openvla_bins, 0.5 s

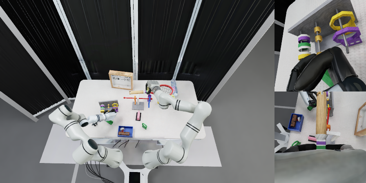R 72 1 1136, -58 53 62, -10 -80 59, 19, tips -15 99 106, -32 118 133, -29 87 77, -41 86 60, -60 81 54. L -251 172 1298, -43 -19 88, 81 35 47, 15, tips 15 96 107, 40 110 135, 36 84 80, 49 85 63, 64 81 53. Camera 1255, -1 -56 -83

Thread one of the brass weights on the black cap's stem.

128 128 128 128 128 128 0 128 128 128 128 128 128 128 128 128 128 128 128 128 128 128 129 134 119 108 129 127 0 128 128 128 128 128 128 128 128 128 128 128 128 128 128 128
